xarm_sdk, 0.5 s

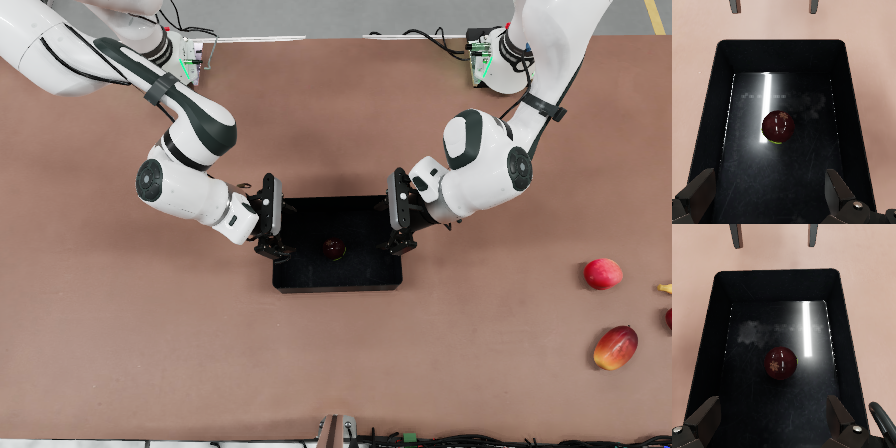R 560 -87 195, -2 57 -82, 100 3 0, 89. L 552 107 193, 1 -57 -82, -100 -3 1, 89. Camera 846 30 1064, -33 -2 -94, -1 100 -2
right.set_servo_cartesian([560.2, -87.0, 194.6, 179.9, -34.8, 91.9])
right.set_gripper_position(845)
left.set_servo_cartesian([551.7, 106.9, 192.7, 179.6, -34.6, -88.0])
left.set_gripper_position(845)

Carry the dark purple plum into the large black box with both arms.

right.set_servo_cartesian([563.1, -86.7, 195.3, 179.8, -35.0, 92.0])
right.set_gripper_position(849)
left.set_servo_cartesian([554.9, 104.6, 192.6, 179.8, -34.9, -88.1])
left.set_gripper_position(850)
